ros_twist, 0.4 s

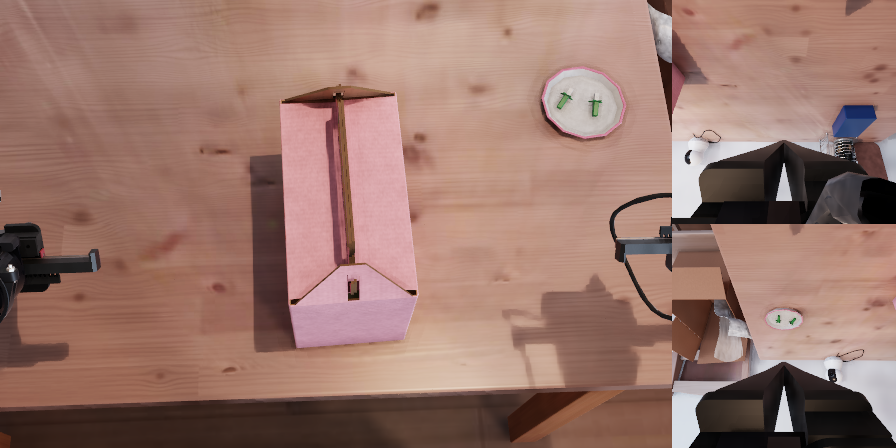R 275 -304 213, 69 -2 -73, 2 100 -1, 0. L 281 297 215, 69 -1 -72, 1 100 -1, 0. Camera -2 29 885, 39 -2 -92, -4 -100 0

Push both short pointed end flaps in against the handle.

right_twist: {linear: {x: -0.001, y: -0.001, z: 0.001}, angular: {x: 0.01, y: -0.01, z: 0.01}}
right_gripper: {position: 0.040}
left_twist: {linear: {x: 0.000, y: 0.000, z: 0.000}, angular: {x: 0.00, y: 0.00, z: 0.00}}
left_gripper: {position: 0.040}
